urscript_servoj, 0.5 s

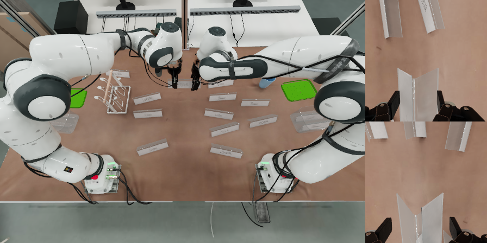R joints 25 22 20 -104 2 134 133, 469 -33 201, 0 21 -98, -100 2 0, 88. L joints -22 24 -27 -98 12 119 -142, 470 69 212, 0 0 -100, 100 -1 0, 60. Camera -53 22 936, 35 1 -94, -1 -100 -1
servoj([0.4360, 0.3830, 0.3482, -1.8219, 0.0408, 2.3424, 2.3228]) # right
rq_move(2) # right
servoj([-0.3865, 0.4269, -0.4668, -1.7073, 0.2141, 2.0837, -2.4708]) # left
rq_move(82) # left

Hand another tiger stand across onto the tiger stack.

servoj([0.4342, 0.3744, 0.3489, -1.8362, 0.0436, 2.3484, 2.3215]) # right
rq_move(0) # right
servoj([-0.3850, 0.4205, -0.4663, -1.7191, 0.2149, 2.0899, -2.4698]) # left
rq_move(199) # left
